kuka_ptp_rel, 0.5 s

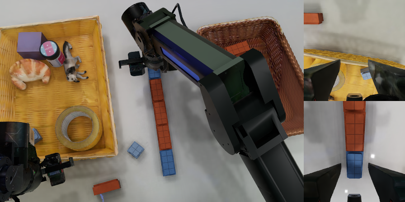R joints 16 162 124 -48 3 24, 490 -99 39, 7 -2 -100, 11 99 -1, 47. L joints -14 111 46 -21 -1 -13, 282 201 125, 6 1 -100, -3 100 0, 46. Camera 210 -22 802, 25 -6 -97, -24 -97 0

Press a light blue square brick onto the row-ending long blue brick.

R: PTP_REL {A1 5.27, A2 -12.92, A3 -24.07, A4 12.59, A5 -0.65, A6 -7.53}
L: GRIP(46.4)
